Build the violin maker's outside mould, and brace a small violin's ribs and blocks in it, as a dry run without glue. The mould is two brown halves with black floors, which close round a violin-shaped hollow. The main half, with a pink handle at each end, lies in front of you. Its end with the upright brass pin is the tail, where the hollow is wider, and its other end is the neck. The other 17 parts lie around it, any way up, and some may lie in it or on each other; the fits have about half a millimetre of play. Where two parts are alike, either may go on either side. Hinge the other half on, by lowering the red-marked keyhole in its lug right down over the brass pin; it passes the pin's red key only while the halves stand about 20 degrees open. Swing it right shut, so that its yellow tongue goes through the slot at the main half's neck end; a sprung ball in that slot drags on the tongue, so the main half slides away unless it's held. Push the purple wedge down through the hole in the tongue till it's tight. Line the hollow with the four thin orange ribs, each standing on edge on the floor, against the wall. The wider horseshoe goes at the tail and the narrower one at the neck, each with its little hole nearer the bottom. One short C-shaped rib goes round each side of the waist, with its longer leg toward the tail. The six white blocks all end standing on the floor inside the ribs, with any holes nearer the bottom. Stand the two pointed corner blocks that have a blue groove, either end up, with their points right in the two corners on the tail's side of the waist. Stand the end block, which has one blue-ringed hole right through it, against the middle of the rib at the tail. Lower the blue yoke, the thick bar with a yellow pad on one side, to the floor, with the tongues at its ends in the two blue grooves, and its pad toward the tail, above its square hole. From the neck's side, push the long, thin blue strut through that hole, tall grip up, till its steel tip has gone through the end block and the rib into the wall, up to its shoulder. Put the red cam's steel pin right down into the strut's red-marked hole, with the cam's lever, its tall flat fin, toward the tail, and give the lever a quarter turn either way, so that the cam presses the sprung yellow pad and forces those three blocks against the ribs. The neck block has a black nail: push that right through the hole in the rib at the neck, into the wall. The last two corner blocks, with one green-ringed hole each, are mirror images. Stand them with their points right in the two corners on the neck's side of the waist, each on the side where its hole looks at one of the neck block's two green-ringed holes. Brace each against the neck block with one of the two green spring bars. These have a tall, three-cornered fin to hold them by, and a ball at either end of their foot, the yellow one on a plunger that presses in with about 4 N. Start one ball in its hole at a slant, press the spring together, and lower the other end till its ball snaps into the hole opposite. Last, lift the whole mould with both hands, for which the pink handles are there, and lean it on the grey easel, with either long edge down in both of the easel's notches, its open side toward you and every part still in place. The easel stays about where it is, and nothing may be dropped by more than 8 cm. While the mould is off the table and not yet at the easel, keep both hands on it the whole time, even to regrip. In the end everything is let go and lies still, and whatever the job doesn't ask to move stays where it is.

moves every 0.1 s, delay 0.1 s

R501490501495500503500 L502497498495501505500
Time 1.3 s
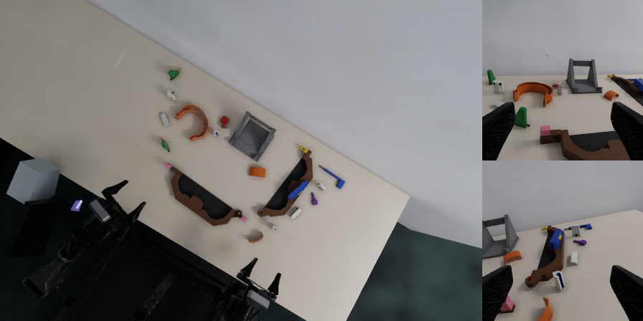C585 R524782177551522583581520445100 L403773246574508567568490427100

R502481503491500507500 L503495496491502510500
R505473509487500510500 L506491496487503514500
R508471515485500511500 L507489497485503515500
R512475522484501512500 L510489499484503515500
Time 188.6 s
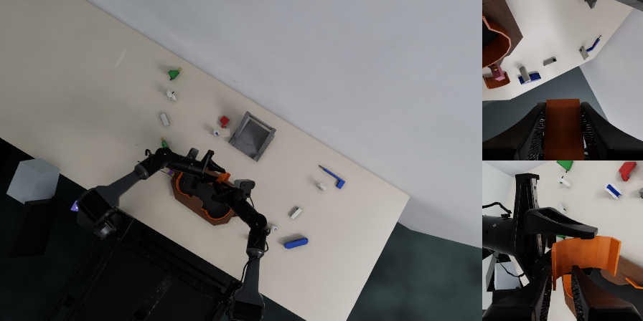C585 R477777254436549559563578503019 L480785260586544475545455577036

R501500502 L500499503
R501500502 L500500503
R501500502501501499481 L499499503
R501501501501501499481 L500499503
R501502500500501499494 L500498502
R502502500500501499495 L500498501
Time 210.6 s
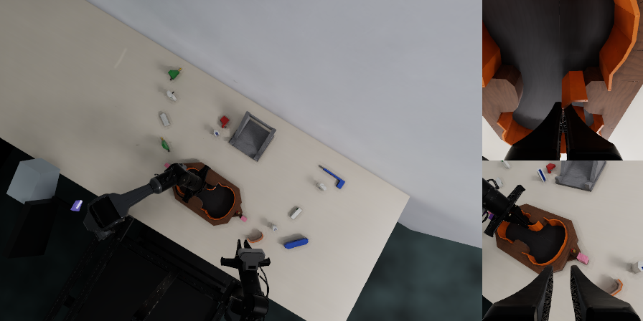C585 R500768203483574565596528492017 L459816249528594480556501583002

L502507505
L504505508
L506503509
L507501510
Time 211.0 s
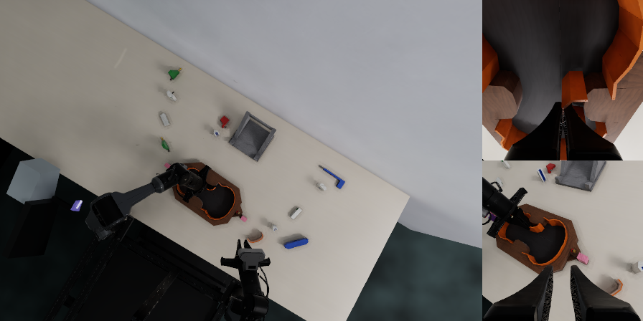C585 R500768203483574565596528492017 L460818249527594479556502583002

L507500510
L506500510
L506500509
L504500508
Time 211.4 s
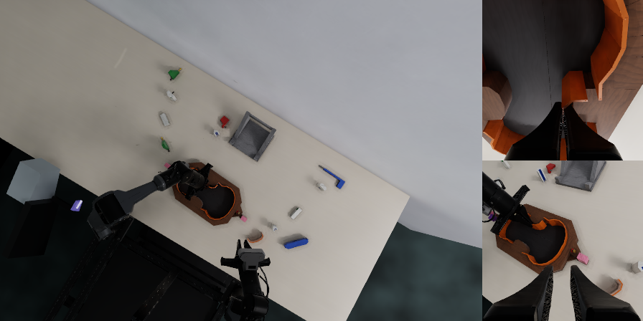C585 R500768203483574565596528492017 L461819251528594480556501583002

L503501506
L502501505
L501501504
L501501503
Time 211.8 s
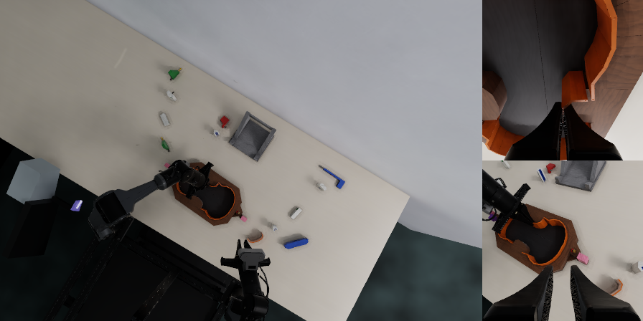C585 R500768203483574565596528492017 L462819252529594480556500583002

L501501502
L501501500500500498499
hold
hold
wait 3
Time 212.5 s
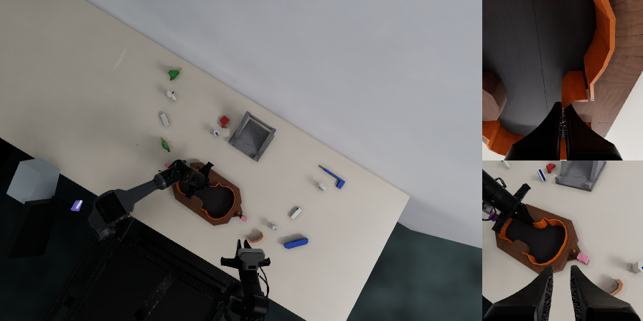C585 R500768203483574565596528492017 L462819252529593480556500583002

hold
hold
hold
hold
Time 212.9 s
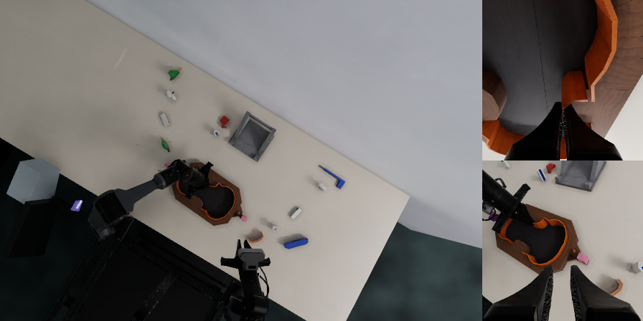C585 R500768203483574565596528492017 L462819252530593479556500583002

L500500502
L501500503
L501499503
L501499503
L501500502
L501500502
L501501502
L501501502
L501501502
L501501502
L501501502
L501501502
L501501502
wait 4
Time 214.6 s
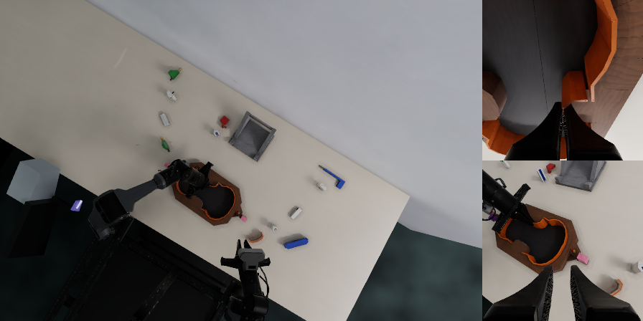C585 R500768203483574565596528492018 L462819252530593479556500583002

L502499501
L503498501
L503498501
L503499501
L503499501502500499499
L502499502
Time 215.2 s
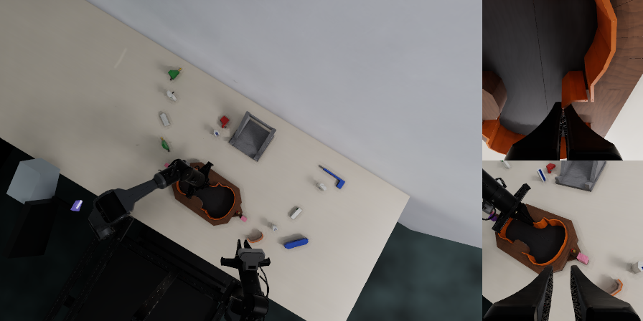C585 R500768203483574565596528492018 L462819252530593479556501583002

L502500502
L502500502
L502500502
L502500502
L502500502
L502500501
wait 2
L500500499500500500514
L500500499500500500509
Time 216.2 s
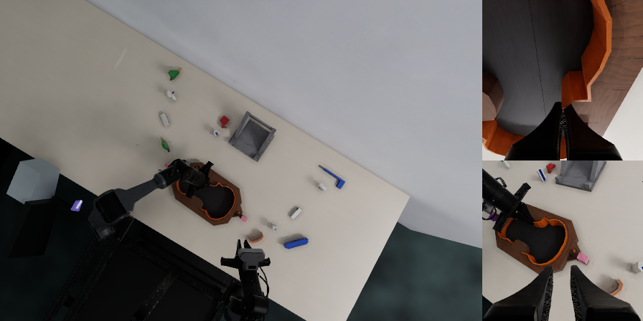C585 R500768203483574565596528492018 L463819253530593480556500583004

L500500499500500500505
L499500498
L498500497
L498500497
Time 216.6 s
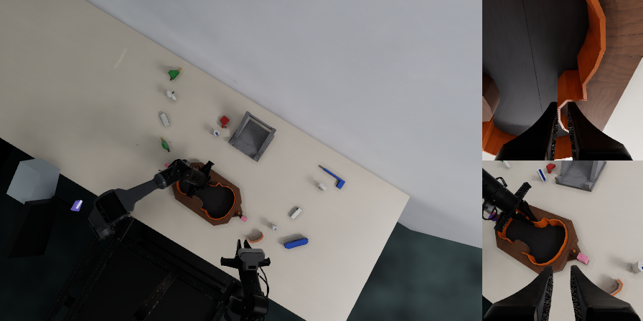C585 R500768203483574565596528492018 L463819253531593481555498583011

L497498498
L496495499
L494491500
L493487500
L491481501
L490475502
L491474502
L492476501
L494482500
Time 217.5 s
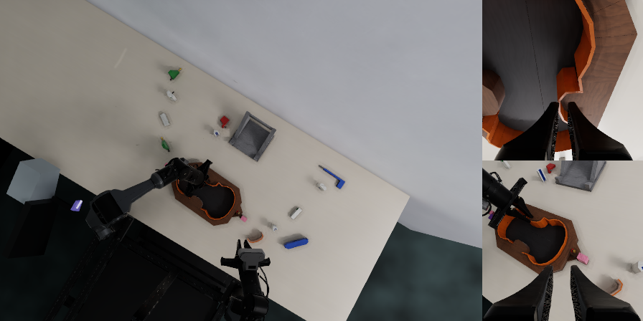C585 R500768203483574565596528492018 L462815255531593482556497583011

L494487498
L495490497
L495490497
L495490497
L495490497
L495490497
L495491497
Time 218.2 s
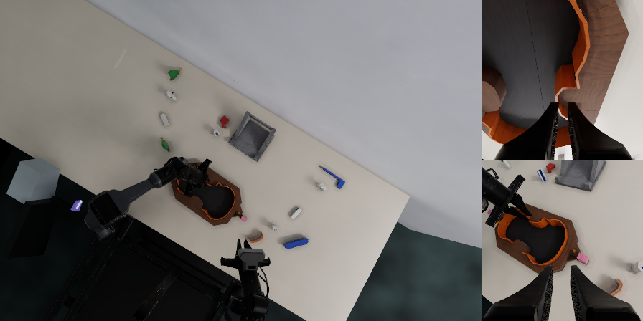C585 R500768203483574565596528492018 L461813255532593482556497583011

L497492498
L498495499
L499497499
L499497499
